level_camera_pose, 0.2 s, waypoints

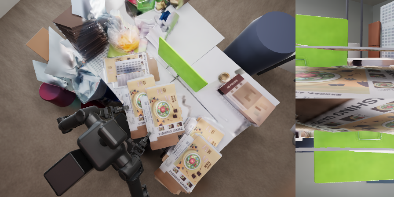R 13 1336 -64, 58 0 82, 1 -100 0, 4. L -192 1341 177, 96 -1 27, 1 100 -1, 45. Camera 1484, 0 98 19, 100 0 0
R503834234558500582501400500004 L452835294596499527501600499045

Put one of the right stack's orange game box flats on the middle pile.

R501834247540500592500400500000
